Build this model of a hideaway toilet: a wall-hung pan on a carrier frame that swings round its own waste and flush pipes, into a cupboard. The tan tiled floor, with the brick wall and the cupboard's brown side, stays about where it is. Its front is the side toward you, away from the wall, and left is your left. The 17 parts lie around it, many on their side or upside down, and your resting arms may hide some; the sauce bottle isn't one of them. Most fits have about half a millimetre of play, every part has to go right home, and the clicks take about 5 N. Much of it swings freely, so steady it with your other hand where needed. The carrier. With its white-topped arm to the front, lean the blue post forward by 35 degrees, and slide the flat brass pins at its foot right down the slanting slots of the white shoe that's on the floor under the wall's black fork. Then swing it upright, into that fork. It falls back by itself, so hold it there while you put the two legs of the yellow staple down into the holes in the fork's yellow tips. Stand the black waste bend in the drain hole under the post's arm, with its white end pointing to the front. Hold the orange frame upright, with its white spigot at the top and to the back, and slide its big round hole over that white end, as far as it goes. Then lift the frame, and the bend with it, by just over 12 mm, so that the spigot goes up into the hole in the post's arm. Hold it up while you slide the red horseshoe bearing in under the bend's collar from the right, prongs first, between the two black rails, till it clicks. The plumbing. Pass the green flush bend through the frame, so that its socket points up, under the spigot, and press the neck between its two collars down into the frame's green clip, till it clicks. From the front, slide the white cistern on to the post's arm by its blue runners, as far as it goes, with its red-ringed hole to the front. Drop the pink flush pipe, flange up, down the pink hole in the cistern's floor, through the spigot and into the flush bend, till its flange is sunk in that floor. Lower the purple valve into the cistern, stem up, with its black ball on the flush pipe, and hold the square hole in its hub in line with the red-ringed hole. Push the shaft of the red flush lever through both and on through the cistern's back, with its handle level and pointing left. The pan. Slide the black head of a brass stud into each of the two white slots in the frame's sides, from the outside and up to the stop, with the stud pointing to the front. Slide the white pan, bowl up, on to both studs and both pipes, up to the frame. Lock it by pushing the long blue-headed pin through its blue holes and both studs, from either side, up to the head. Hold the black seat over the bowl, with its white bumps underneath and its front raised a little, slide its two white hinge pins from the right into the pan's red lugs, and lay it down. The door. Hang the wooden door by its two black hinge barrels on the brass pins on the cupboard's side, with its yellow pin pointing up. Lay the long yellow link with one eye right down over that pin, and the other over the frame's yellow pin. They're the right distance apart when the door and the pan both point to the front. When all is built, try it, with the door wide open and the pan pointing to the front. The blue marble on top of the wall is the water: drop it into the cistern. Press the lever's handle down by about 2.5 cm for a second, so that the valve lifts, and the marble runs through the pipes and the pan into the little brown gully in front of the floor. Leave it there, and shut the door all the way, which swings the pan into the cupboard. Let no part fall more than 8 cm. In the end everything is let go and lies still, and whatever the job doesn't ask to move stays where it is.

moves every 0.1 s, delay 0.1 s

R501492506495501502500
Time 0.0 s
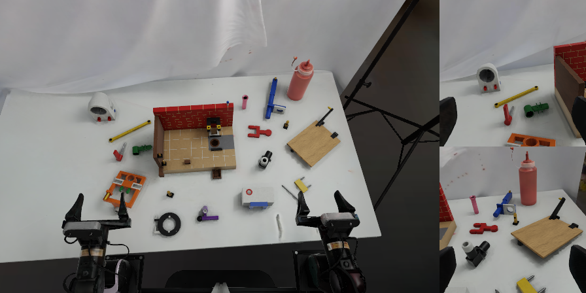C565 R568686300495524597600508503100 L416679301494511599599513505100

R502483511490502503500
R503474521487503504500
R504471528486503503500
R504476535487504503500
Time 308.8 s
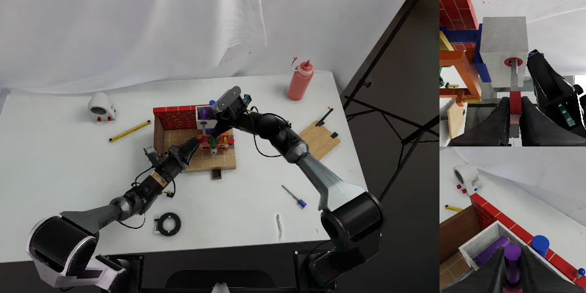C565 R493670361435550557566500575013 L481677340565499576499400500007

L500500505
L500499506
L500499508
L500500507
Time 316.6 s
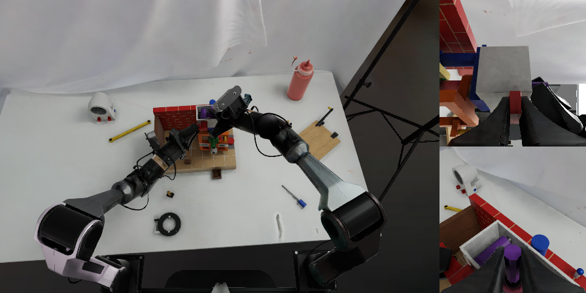C565 R493670361435550557566500575013 L481677351565502576501400502007

L502499494
R501499502 L502498495
R501499502 L502498496
R501499502 L502498497
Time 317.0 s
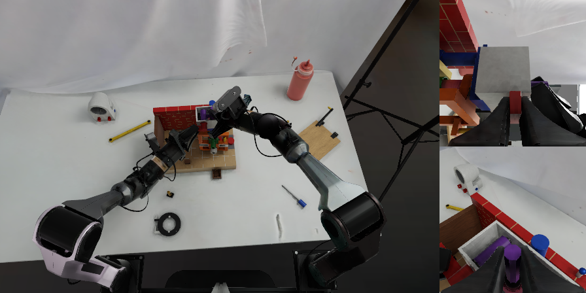C565 R493670361435551556566501575013 L481677350564502576501400502007

L502499498
L502499498
L502499498
L502499499
L501499499
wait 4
L500500499501500499493
L500501498502499499493
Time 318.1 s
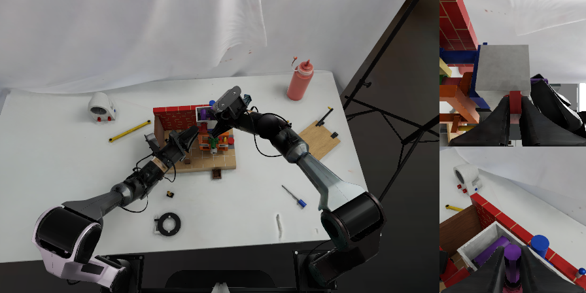C565 R493670361435550557566501575013 L481677349565502576501400502007

L500501497503499499493
L499501498504498499493
L499501499503498500493
hold
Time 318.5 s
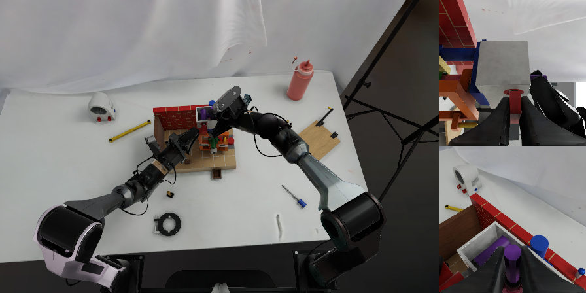C565 R493670361435550557566501575013 L481677348565499576499400500007

hold
L499500502
L499500502
L499500502
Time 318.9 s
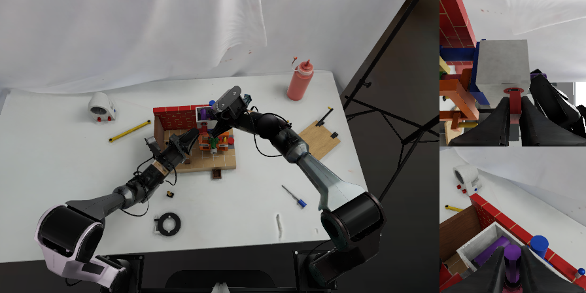C565 R493670361435550557566501575013 L481677348564499577499400499007

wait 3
L498500503
L497500505
L496500507500498499493
L496500509
